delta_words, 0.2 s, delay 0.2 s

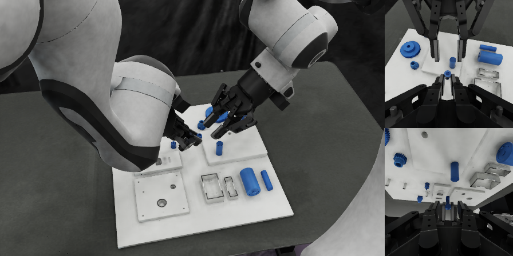R 52 609 579, -68 67 -31, 42 1 -91, 32. L 1 623 557, 58 77 27, 42 0 -91, 12. Camera 720, 0 73 69, 100 0 0

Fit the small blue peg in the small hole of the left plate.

R right 32 down 26 away 1 tipnear 1 tipleft 1 open 1 L left 32 near 44 tipnear 9 tipleft 5 close 11
